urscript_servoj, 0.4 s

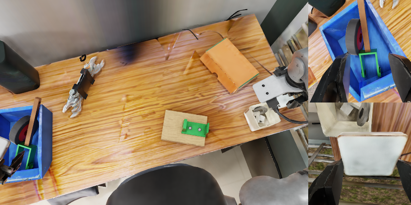R joints -57 -99 67 4 6 1 70, 213 -365 91, -6 -17 -98, 100 2 -6, 63. L joints -90 126 -97 -19 -60 20 -30, 247 305 128, 61 -20 -77, -58 -78 -25, 46. Camera 87 15 698, 30 -8 -95, -27 -96 0
servoj([-0.9862, -1.7273, 1.1761, 0.0693, 0.1045, 0.0169, 1.2289]) # right
rq_move(54) # right
servoj([-1.5779, 2.1997, -1.6918, -0.3347, -1.0432, 0.3492, -0.5236]) # left
rq_move(108) # left

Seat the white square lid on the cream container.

servoj([-0.9688, -1.7936, 1.1752, -0.0658, 0.1688, 0.0631, 1.2114]) # right
rq_move(77) # right
rq_move(109) # left
